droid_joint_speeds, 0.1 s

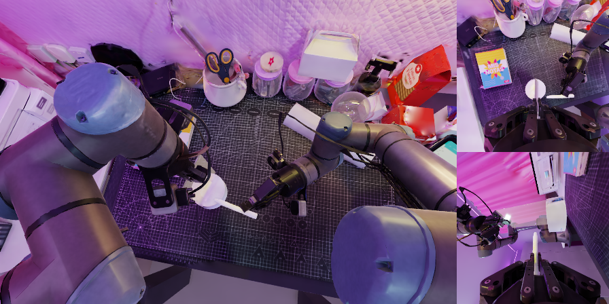R joints 93 -49 95 -24 -40 83, 334 4 191, -64 73 25, -29 8 -95, 10. L joints 45 -101 106 -98 -94 -210, 375 130 301, -2 -8 -100, -26 -96 8, 5. Camera 271 -21 809, 31 14 -94, 15 -98 -9

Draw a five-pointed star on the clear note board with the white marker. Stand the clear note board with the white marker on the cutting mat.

[0.00, -0.01, 0.02, -0.01, 0.01, 0.01, 1.00, 0.01, 0.00, -0.01, 0.00, 0.00, 0.01, 1.00]
